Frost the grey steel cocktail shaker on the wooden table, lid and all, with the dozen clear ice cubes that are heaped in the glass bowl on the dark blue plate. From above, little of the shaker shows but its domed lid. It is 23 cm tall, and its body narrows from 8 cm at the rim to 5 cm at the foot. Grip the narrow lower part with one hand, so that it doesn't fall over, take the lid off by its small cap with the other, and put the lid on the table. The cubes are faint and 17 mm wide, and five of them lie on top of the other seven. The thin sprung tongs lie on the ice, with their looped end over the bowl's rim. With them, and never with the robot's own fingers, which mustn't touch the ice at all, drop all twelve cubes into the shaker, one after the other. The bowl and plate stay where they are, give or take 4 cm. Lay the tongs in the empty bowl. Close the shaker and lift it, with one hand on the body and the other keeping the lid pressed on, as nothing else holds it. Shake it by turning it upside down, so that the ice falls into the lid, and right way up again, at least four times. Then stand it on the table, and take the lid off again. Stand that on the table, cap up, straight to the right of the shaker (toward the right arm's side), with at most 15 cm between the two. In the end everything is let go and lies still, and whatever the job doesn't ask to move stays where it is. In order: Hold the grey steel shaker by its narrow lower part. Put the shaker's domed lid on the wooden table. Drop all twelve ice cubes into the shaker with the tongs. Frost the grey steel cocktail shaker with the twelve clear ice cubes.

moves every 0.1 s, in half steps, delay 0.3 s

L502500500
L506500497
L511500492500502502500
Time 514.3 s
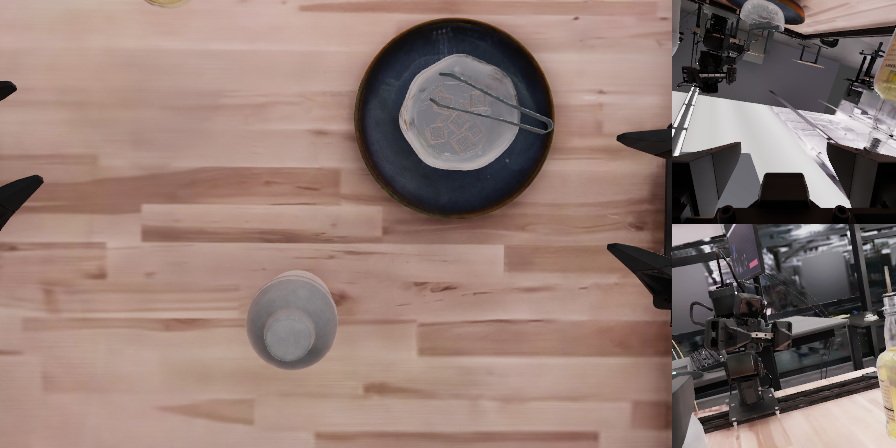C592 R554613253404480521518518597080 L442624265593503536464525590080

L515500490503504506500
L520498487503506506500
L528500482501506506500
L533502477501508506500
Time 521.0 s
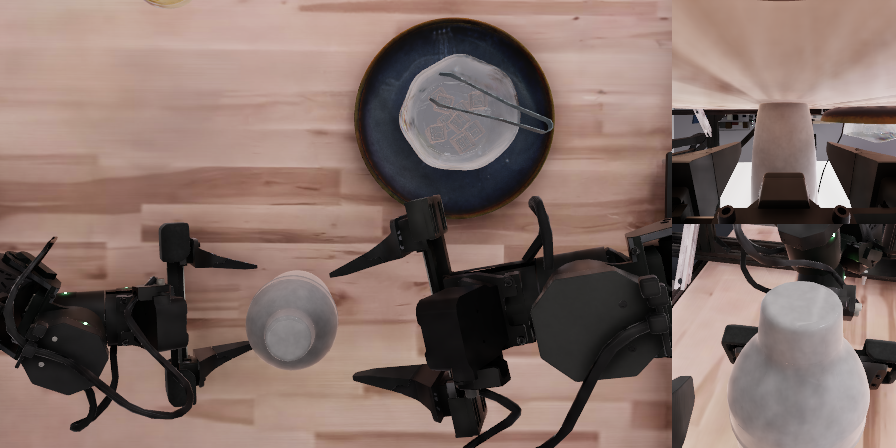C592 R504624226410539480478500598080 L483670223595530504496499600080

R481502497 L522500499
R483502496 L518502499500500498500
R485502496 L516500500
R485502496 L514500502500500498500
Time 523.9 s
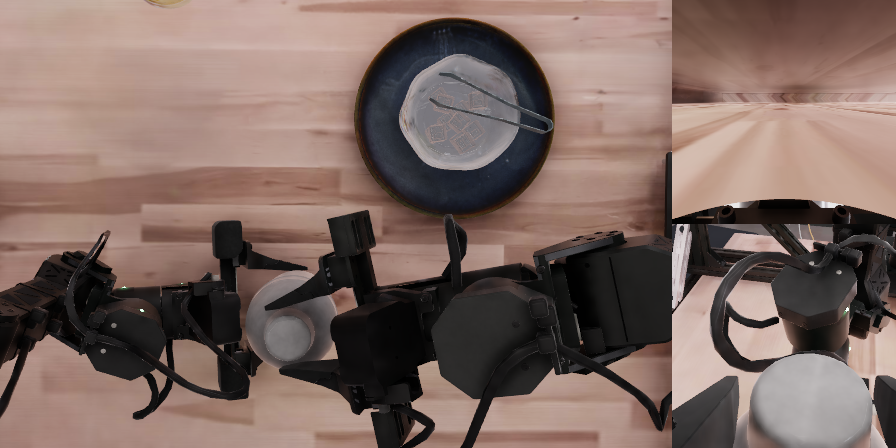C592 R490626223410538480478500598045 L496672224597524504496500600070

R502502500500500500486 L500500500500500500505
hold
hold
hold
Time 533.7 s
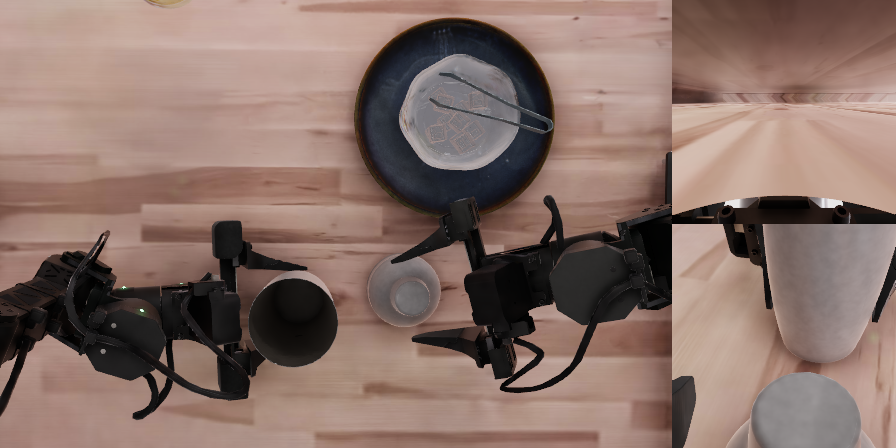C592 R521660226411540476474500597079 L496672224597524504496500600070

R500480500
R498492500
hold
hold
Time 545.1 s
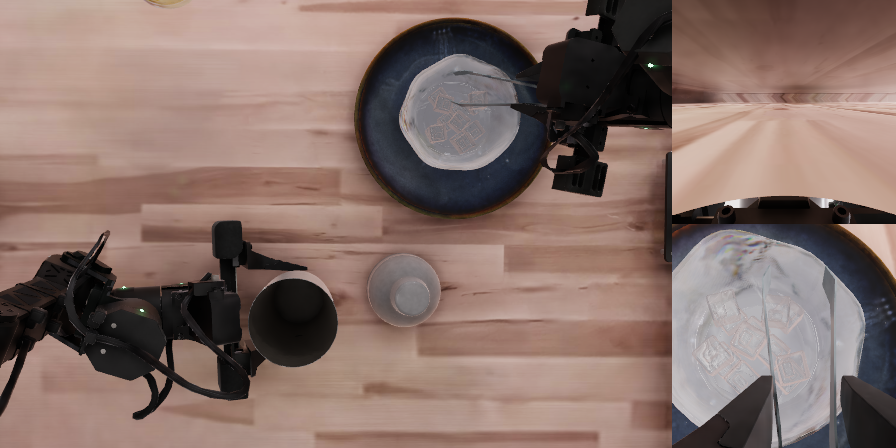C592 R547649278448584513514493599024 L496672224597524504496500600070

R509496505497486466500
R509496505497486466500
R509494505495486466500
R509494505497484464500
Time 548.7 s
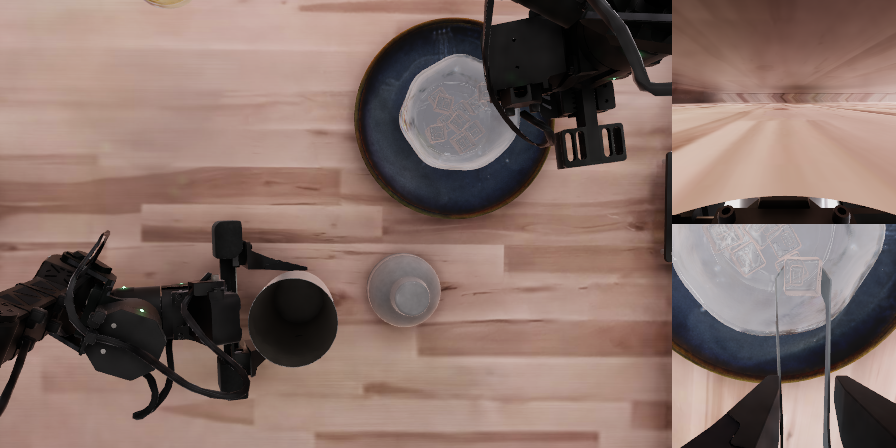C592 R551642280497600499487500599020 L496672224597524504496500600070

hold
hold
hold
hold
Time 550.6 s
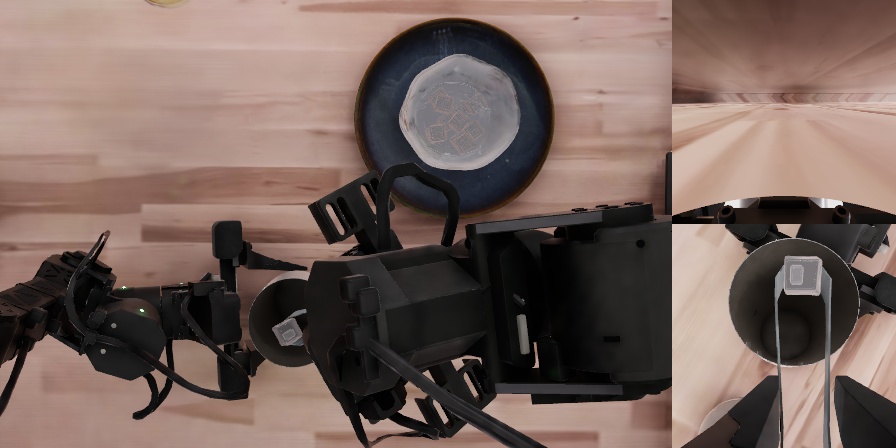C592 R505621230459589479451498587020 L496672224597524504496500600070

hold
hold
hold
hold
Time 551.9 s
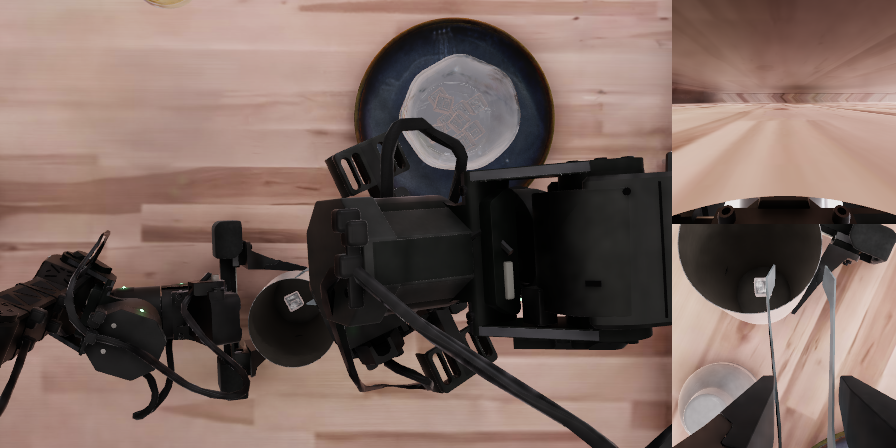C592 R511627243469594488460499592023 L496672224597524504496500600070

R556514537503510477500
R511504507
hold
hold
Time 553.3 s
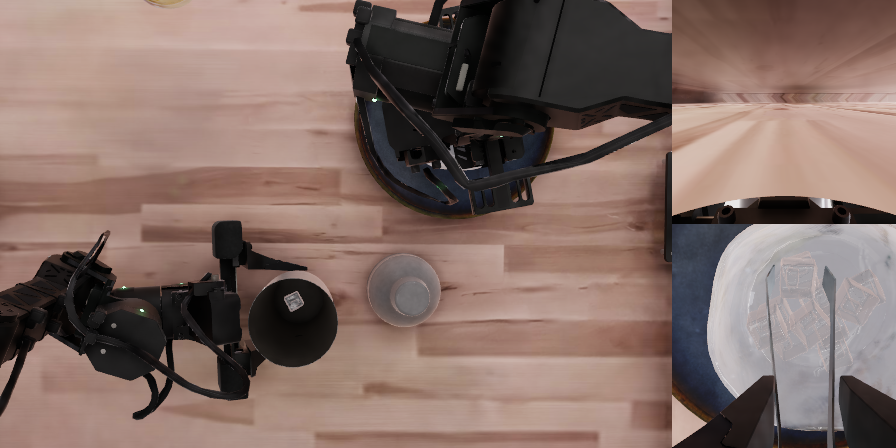C592 R537652271511599501481501598023 L496672224597524504496500600070

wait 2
R500500500500498500494
R500500500500498500494
R500500500500500500495
hold
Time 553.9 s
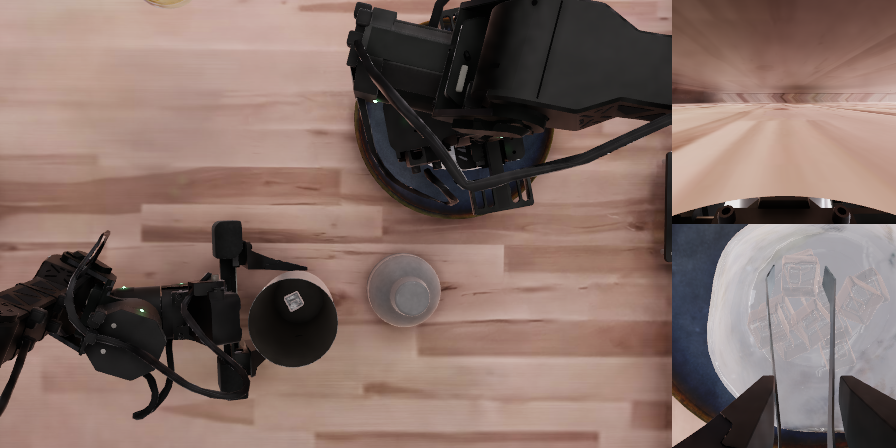C592 R538653271511599501481501598022 L496672224597524504496500600070

hold
hold
R502488500
R502476500500500502500
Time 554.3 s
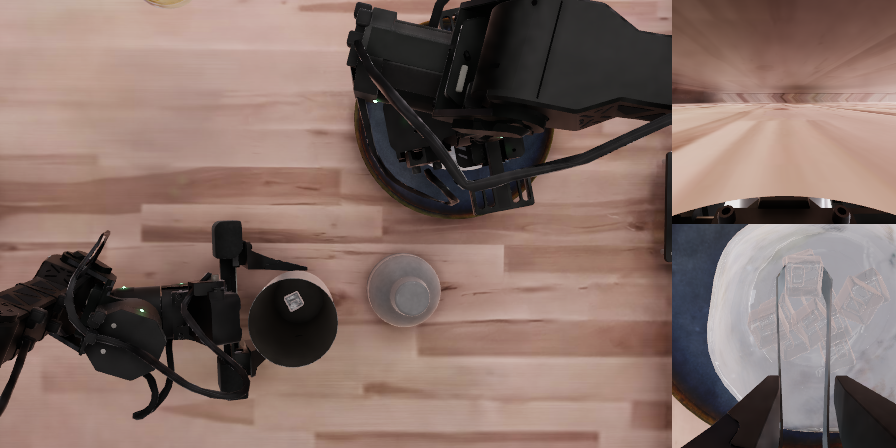C592 R538653271511599501480501598019 L496672224597524504496500600070

R500470500499500504500
R502468500499500504500
R502468500499500504500
R502468500501500504500
R502470502501500504500
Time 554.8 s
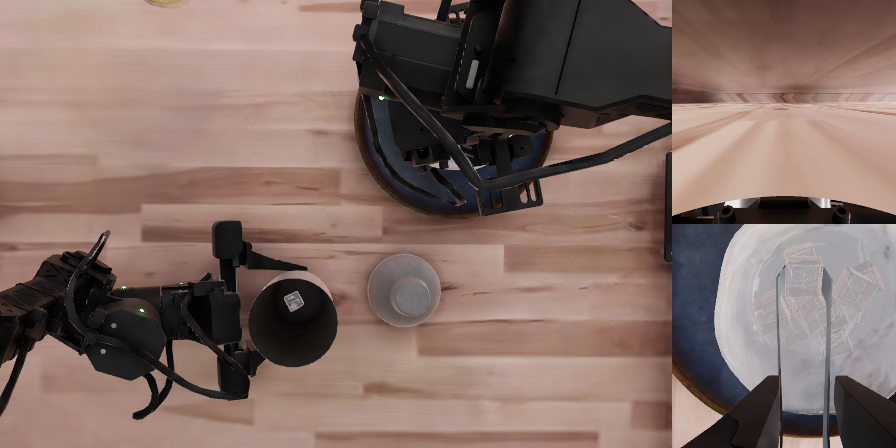C592 R538649271510599501480501598019 L496672224597524504496500600070

R500480502
R502482502499500504500
R502476500497498506500
R502470500497498508500
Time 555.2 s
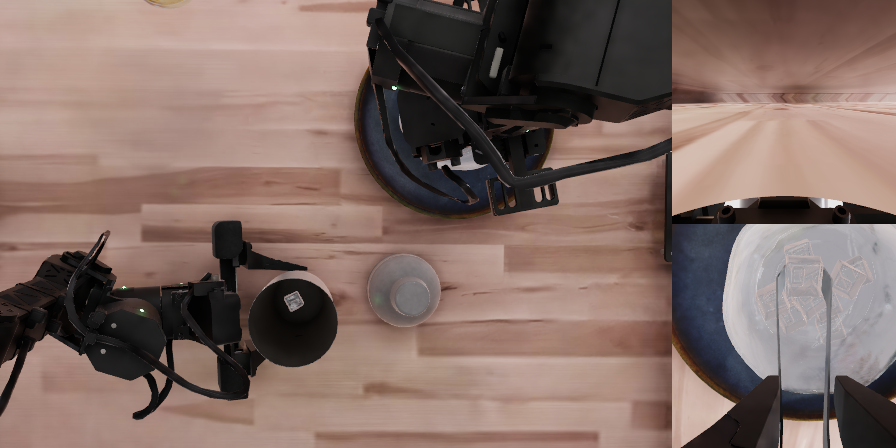C592 R539643271508600501481501598019 L496672224597524504496500600070

R502468500499500508500
R502470500499500508500
R502468502499500508500
R504470501499500508500
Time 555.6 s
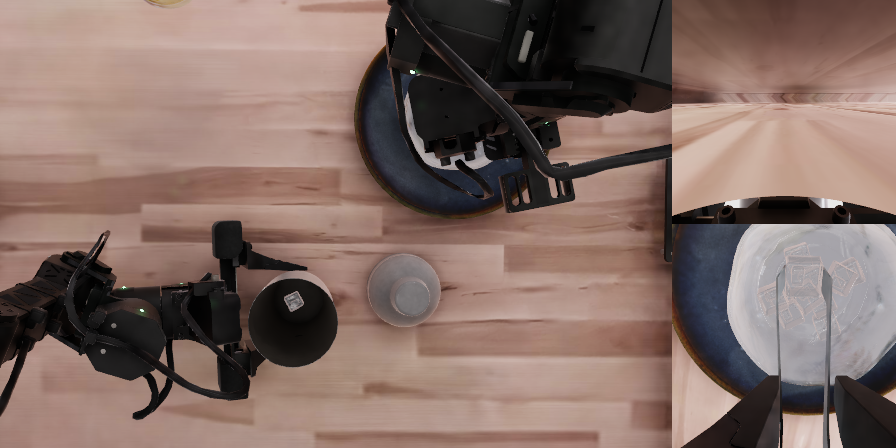C592 R539638271503600499480501598019 L496672224597524504496500600070

R502480502
R500494500
hold
hold
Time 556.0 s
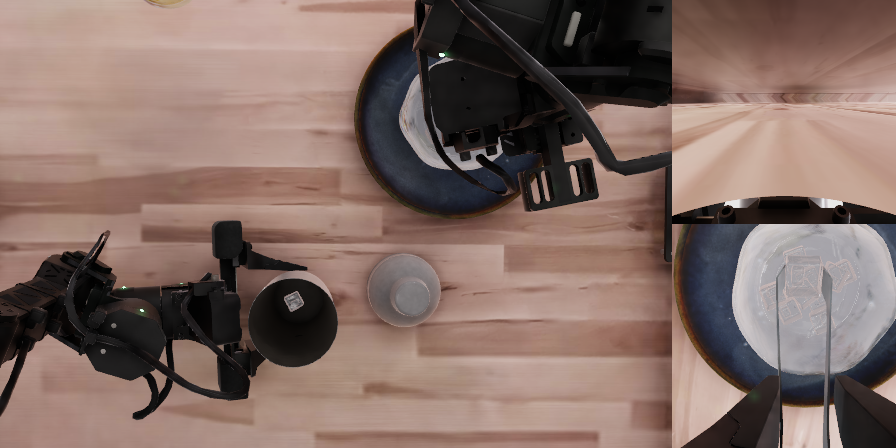C592 R540632272498600499480501598019 L496672224597524504496500600070

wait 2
R473494484497492506500
R410482438489468524500
R345462376480442545500
R326446325474424556500
R355442316475428552500
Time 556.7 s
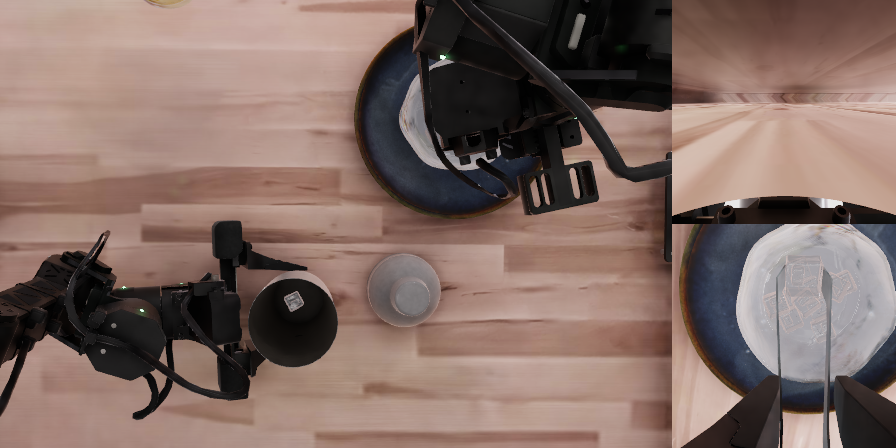C592 R536631269494600497476501597019 L496672224597524504496500600070

R412458363483450535500
R465480440492478515500
R492496489498496502500
hold
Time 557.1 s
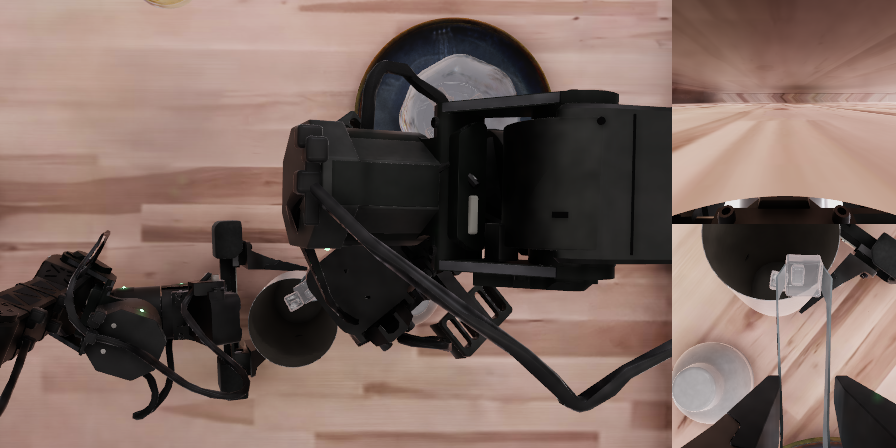C592 R508624240470592474437501577019 L496672224597524504496500600070

hold
hold
hold
R500500500500500500504
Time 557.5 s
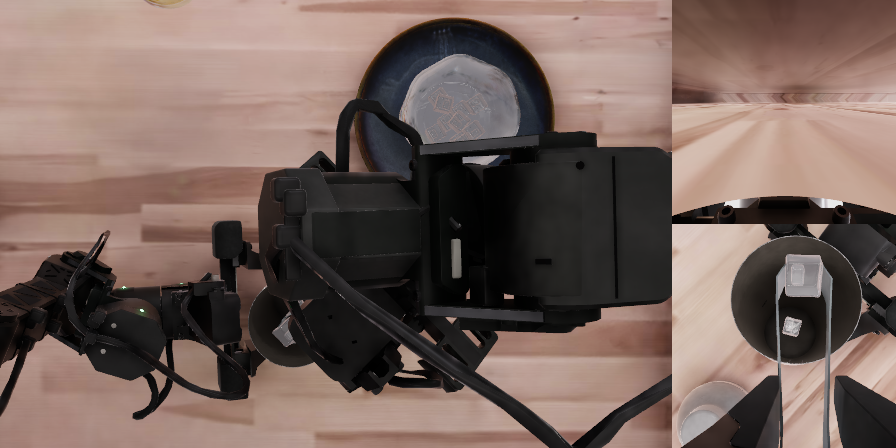C592 R503621233467589468430500572019 L496672224597524504496500600070

hold
hold
hold
hold
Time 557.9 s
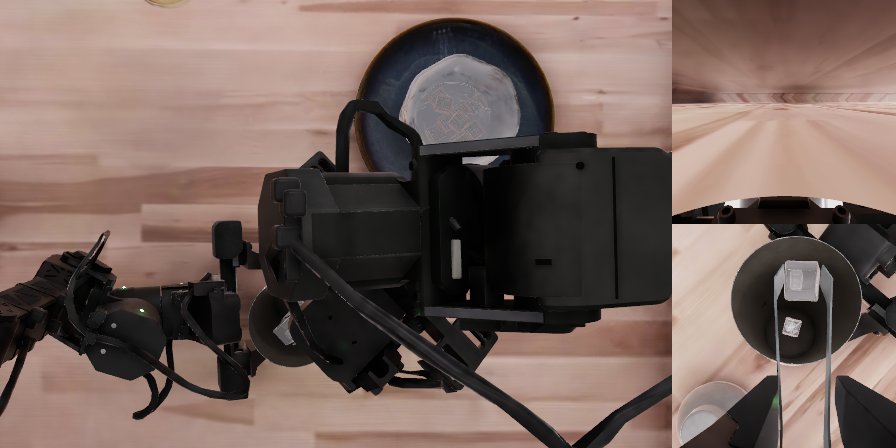C592 R503621233467589468430500572021 L496672224597524504496500600070

hold
hold
hold
R506508515501506496500
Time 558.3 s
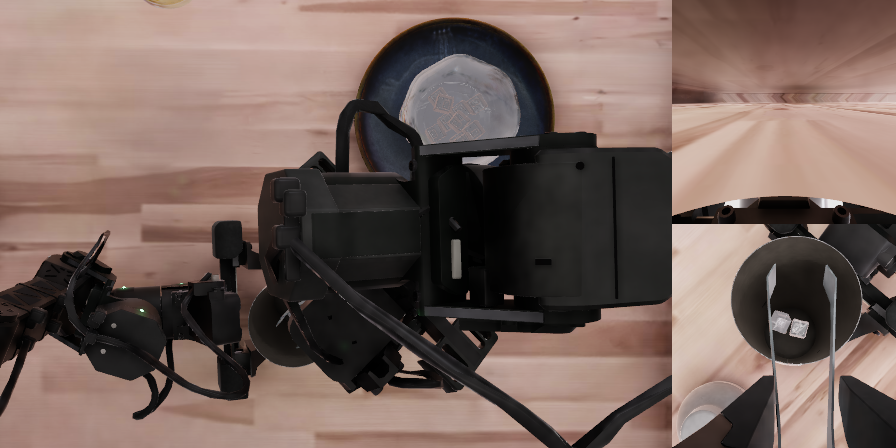C592 R503621233467589468430500572023 L496672224597524504496500600070

R520530554503528481500
R545558603505556465500
R574576639509576452500
R602580649511586446500
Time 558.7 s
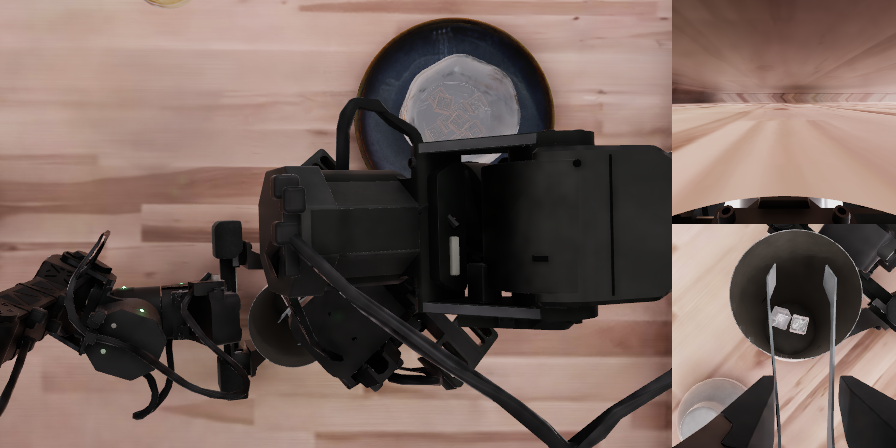C592 R504623235468590470433501574023 L496672224597524504496500600070

R619572641512588444500
R623558616513580448500
R607540586513564460500
R569522549509540475500
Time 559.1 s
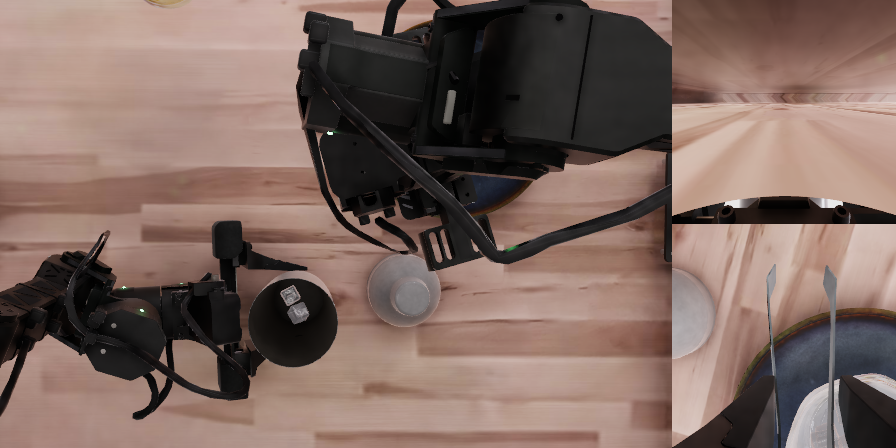C592 R520637262490599488481510598023 L496672224597524504496500600070

R527508518503516492500
R505502503
hold
hold
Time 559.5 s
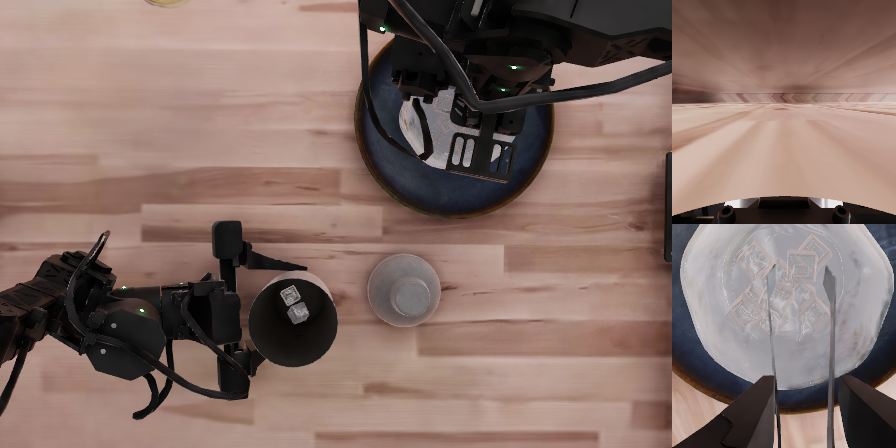C592 R538644277511599496521502598023 L496672224597524504496500600070

hold
R500518500
R500554500
R500564500
R500536500
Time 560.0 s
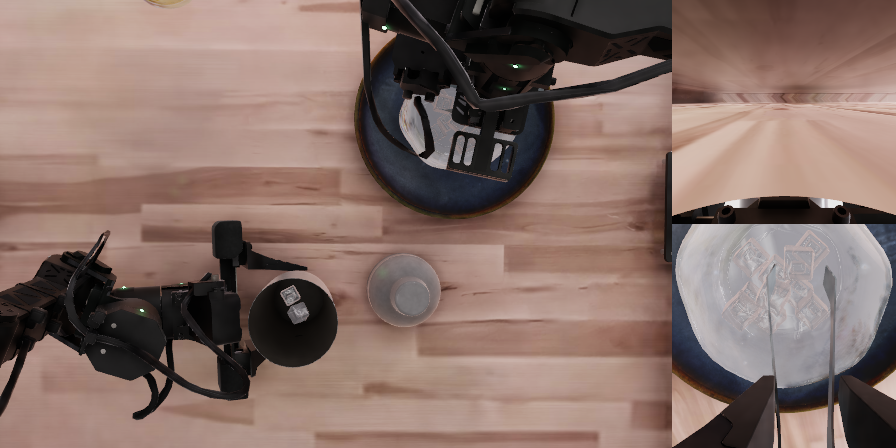C592 R539644277511599496521502598023 L496672224597524504496500600070

R498510500
hold
hold
hold
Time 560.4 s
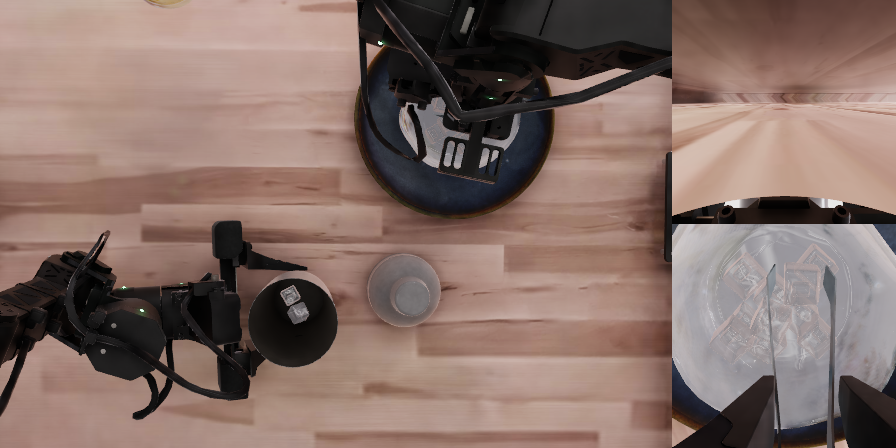C592 R538653277511599496521502598023 L496672224597524504496500600070

hold
R500500500500502500494
R500500502500502500494
R500500500
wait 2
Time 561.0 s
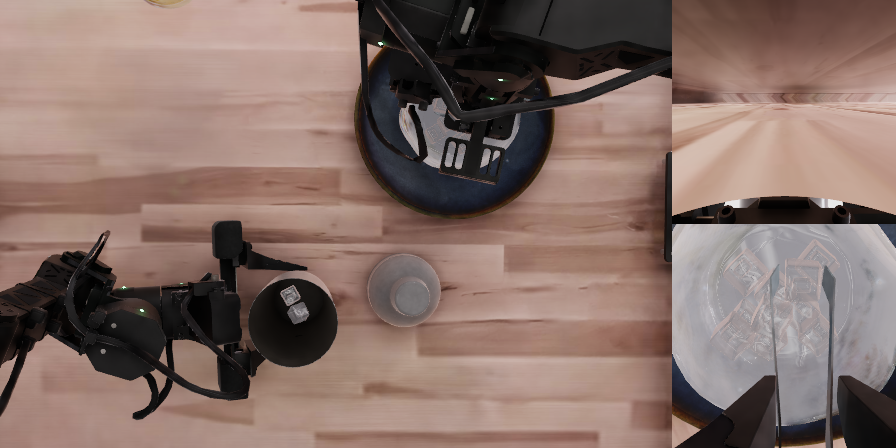C592 R539653277511599496521502598021 L496672224597524504496500600070

hold
R500488500503500504500
R502476500503500508500
R504470499501500508500
R506470499501500508500
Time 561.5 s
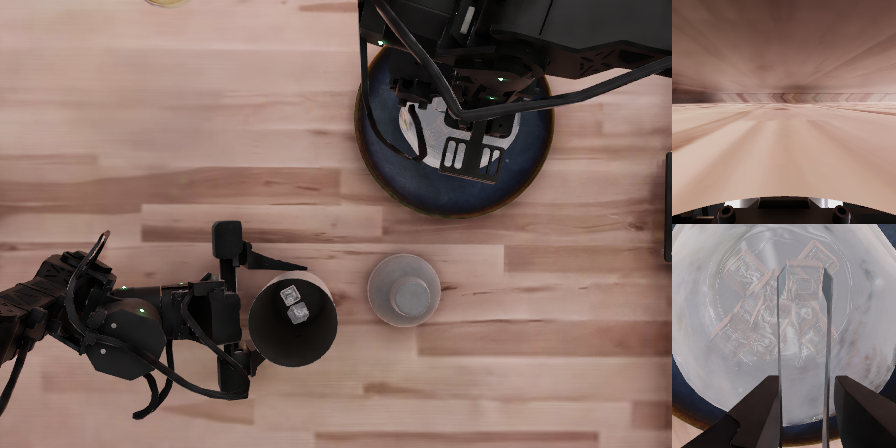C592 R539653277511599496521502598019 L496672224597524504496500600070

R504480499
R510484497504500514500
R512486496508502525500
R514484496508502531500
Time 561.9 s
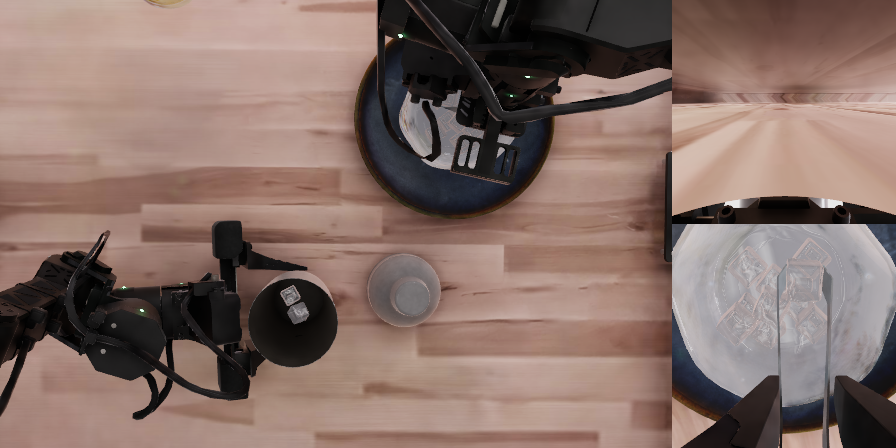C592 R539647277506600497522501598019 L496672224597524504496500600070

R514484496508500529500
R508492497504500516500
hold
hold
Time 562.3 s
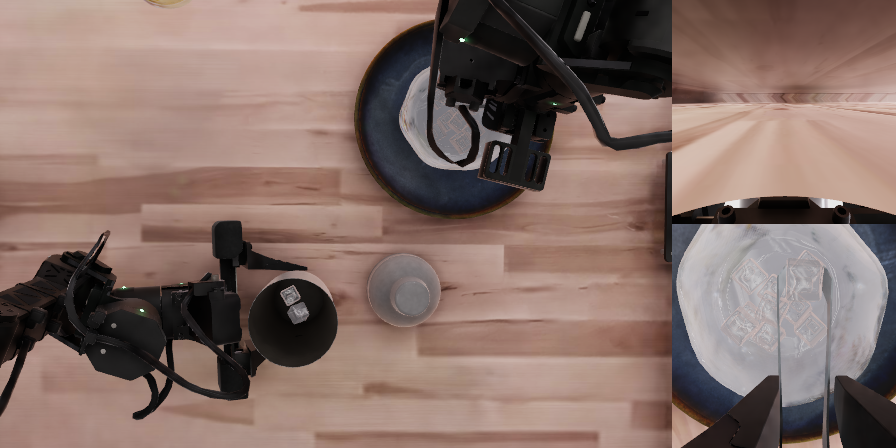C592 R542644276489599502522500597019 L496672224597524504496500600070

hold
R487494492501496504500
R453478470503488510500
R410456436504474518500
R381438398503464524500
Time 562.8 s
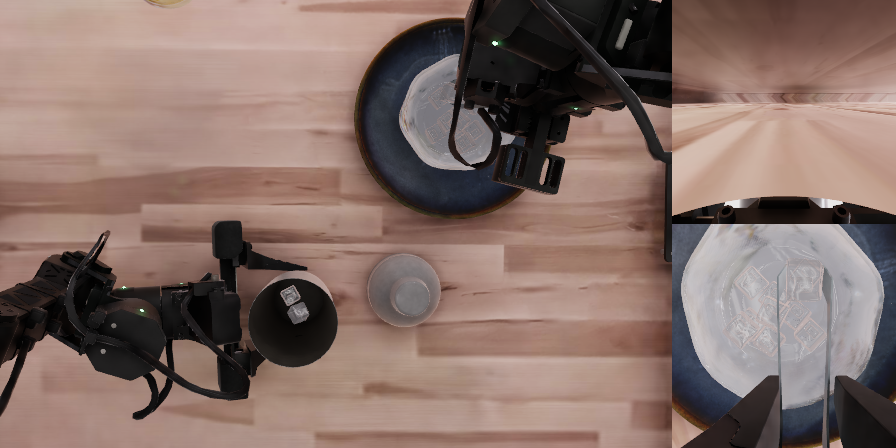C592 R542643276484599503522500598019 L496672224597524504496500600070

R374428362502458528500
R386426336500458528500
R412430333498462527500
R441442355495470523500
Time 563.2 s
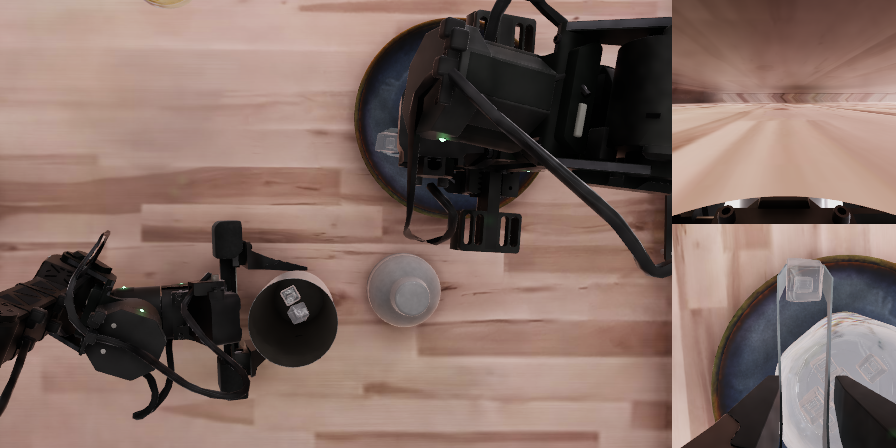C592 R523634260471596501502500600019 L496672224597524504496500600070

R469464405496480515500
R488486461499492504500
R497498494
hold
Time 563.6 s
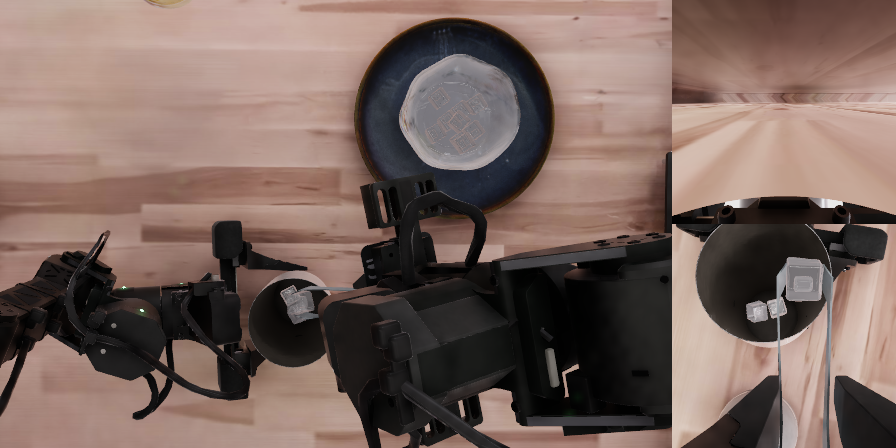C592 R507622230456589490478500598019 L496672224597524504496500600070

hold
hold
hold
R500500500500500500504
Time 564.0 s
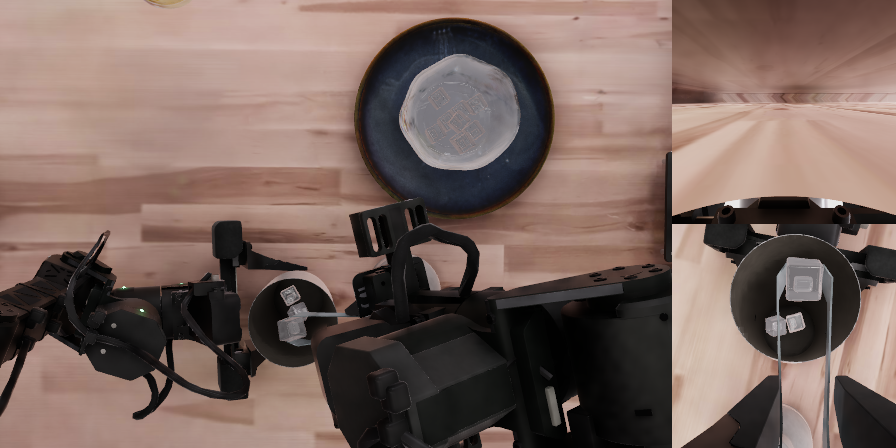C592 R507621227456589489476500597019 L496672224597524504496500600070

hold
hold
hold
hold
hold
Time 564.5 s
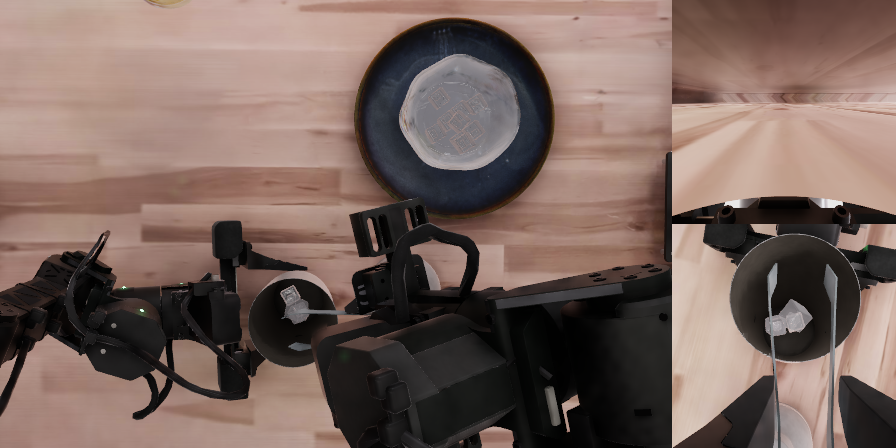C592 R507621227456589489476500597023 L496672224597524504496500600070

hold
hold
hold
R503504508498504498500
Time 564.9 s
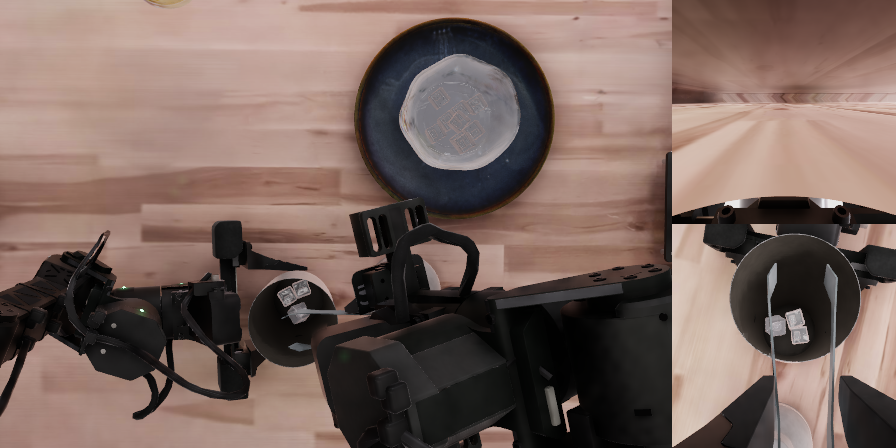C592 R507621227456589489476500597023 L496672224597524504496500600070

R514518530495518491500
R531534560487536480500
R548548582482554472500
R566556594479566467500
R580560596477574463500
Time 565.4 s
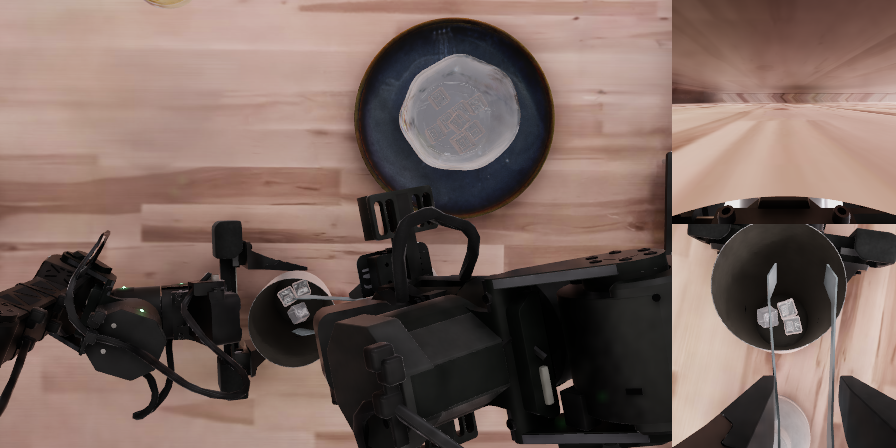C592 R507623229457590490481501598023 L496672224597524504496500600070

R591558590474580461500
R598554577477580463500
R596544563479576467500
R585536545482566470500
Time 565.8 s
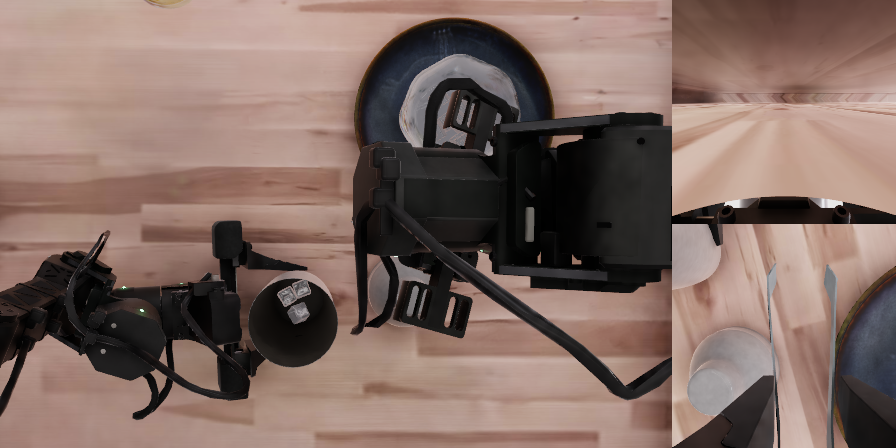C592 R522634250478597493534514593023 L496672224597524504496500600070

R565526531487552478500
R540514515492530487500
R517504506497512494500
hold
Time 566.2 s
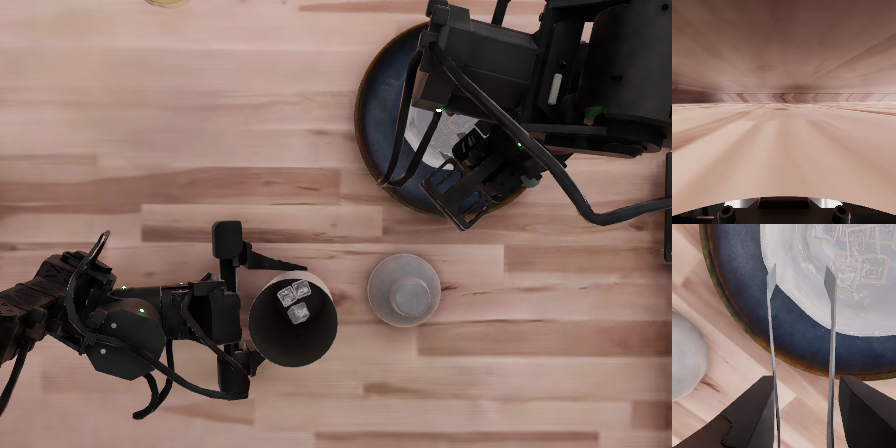C592 R538642261494599487574513566023 L496672224597524504496500600070

hold
hold
hold
R498518500500494500500
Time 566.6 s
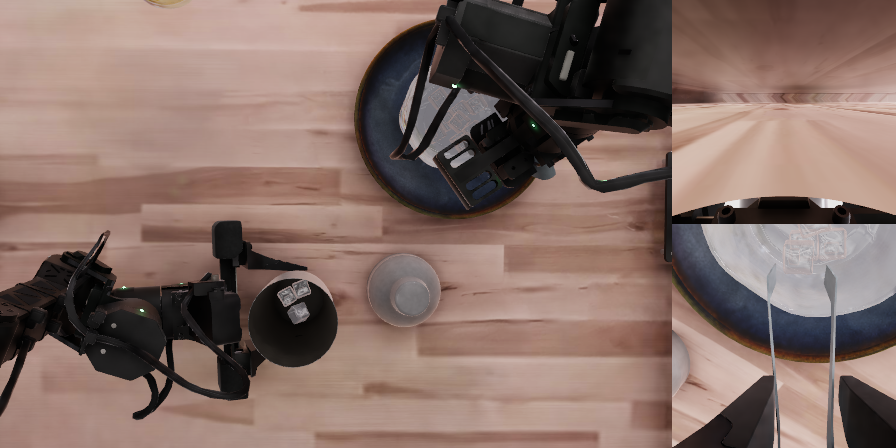C592 R544644263498599485583510555023 L496672224597524504496500600070

R496554501498486500500
R498566498498484500500
R500538500500490500500
R500510500
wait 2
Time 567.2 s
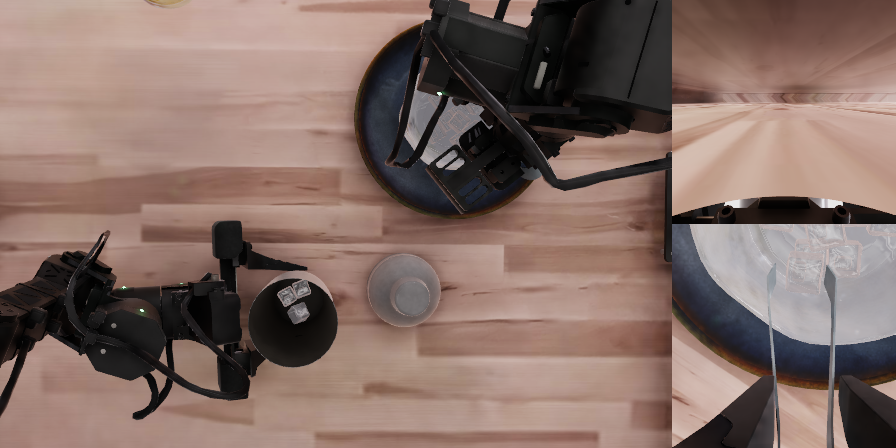C592 R543652263499599484578511561023 L496672224597524504496500600070

hold
hold
R500498500500500500494
R500498500500500500494
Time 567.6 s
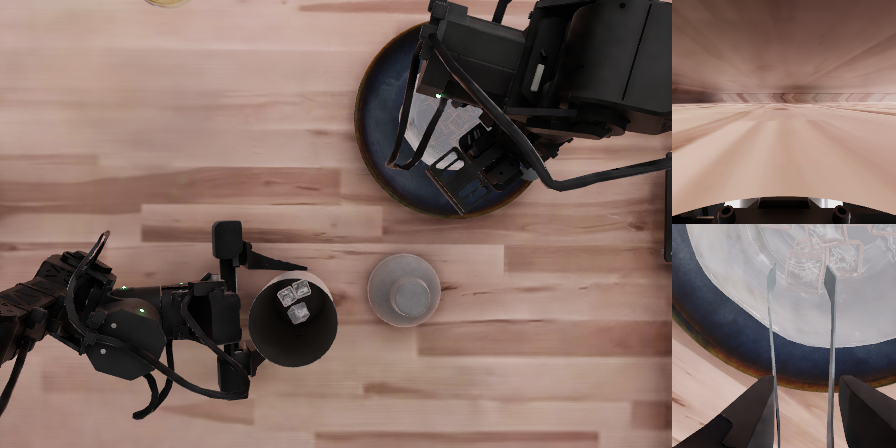C592 R543653263500599484578510561023 L496672224597524504496500600070

hold
hold
hold
hold
R502488500
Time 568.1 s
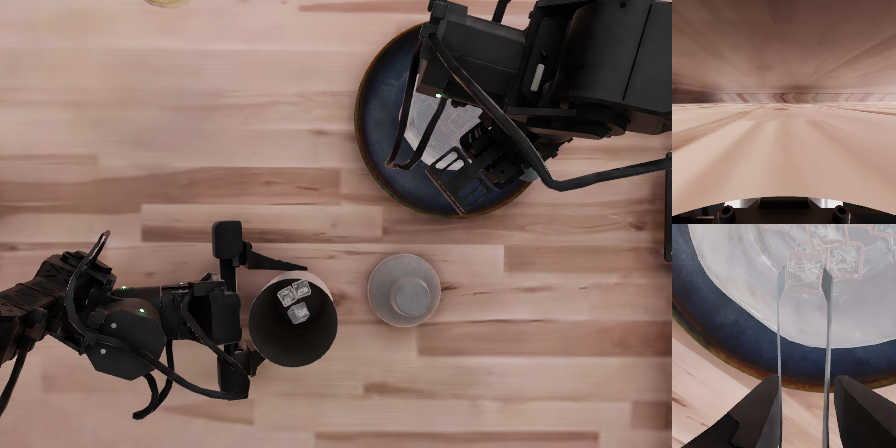C592 R543653263499599484578510561019 L496672224597524504496500600070

R502478500502500502500
R502470500503500506500
R502468498505500505500
R500468498
R500478498
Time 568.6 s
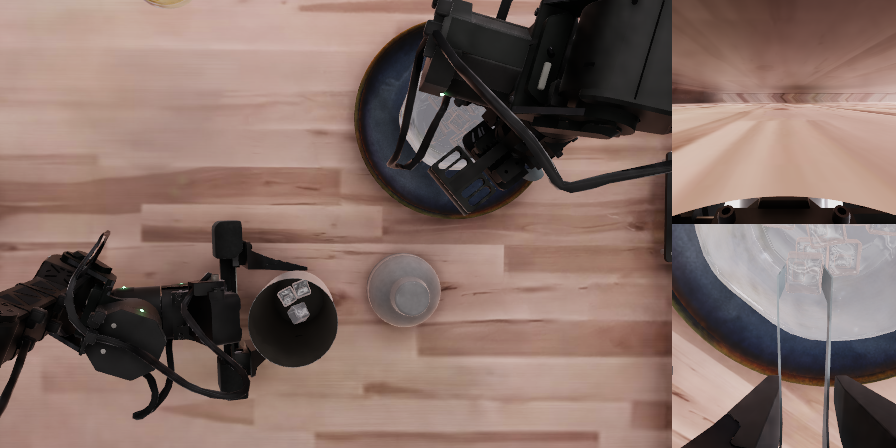C592 R543650263499599485578511562019 L496672224597524504496500600070

R502480500505502505500
R506476497509502509500
R507472495512500510500
R505472495509500509500
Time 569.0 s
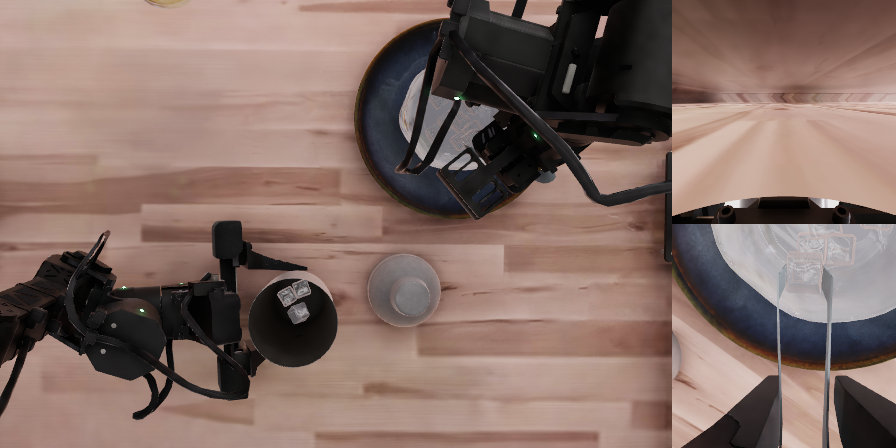C592 R544645262497599487578511562019 L496672224597524504496500600070

R504484497505502505500
R502494500
hold
hold
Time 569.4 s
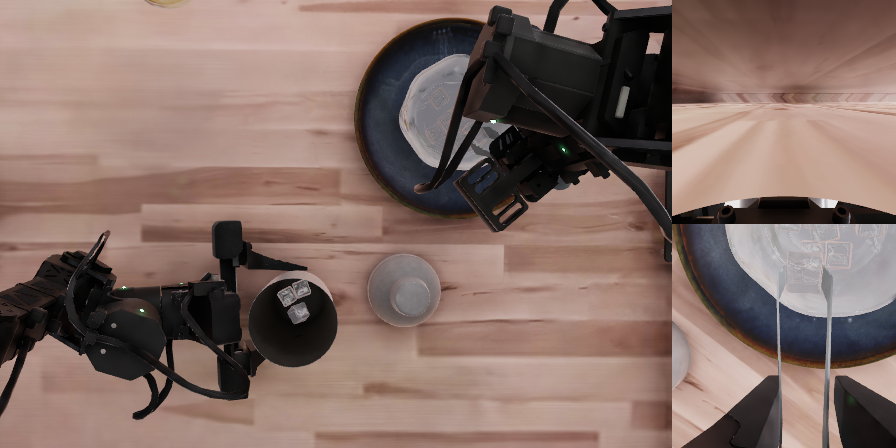C592 R544640262490599493577512563019 L496672224597524504496500600070

hold
R487496496503492504500
R453482480509474509500
R413464456519450520500
R382450426526432527500
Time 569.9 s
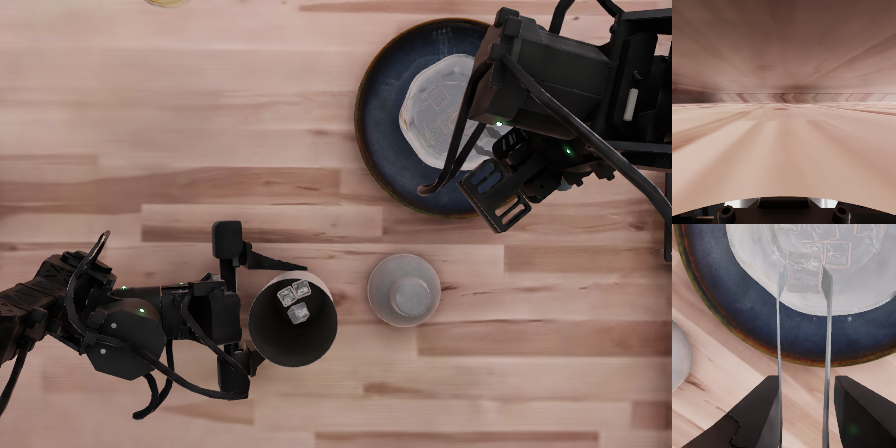C592 R544639262490599494577512562019 L496672224597524504496500600070

R370440397531424532500
R377436374529424534500
R398438363525432533500
R426450379520446527500
